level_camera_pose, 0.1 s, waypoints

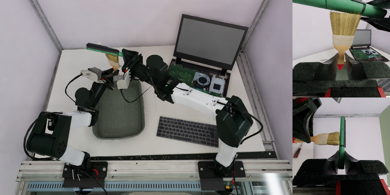R -111 604 568, -83 -2 55, 2 -100 -1, 18. L -168 715 572, 47 -28 83, 86 -7 -51, 24. Camera 958, -3 86 51, 100 3 0
R472651392417498555502400499018 L458679393547472583586493449024

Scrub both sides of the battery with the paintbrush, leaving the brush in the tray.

R472651392417499555501400500000 L441679397532472590593492464000
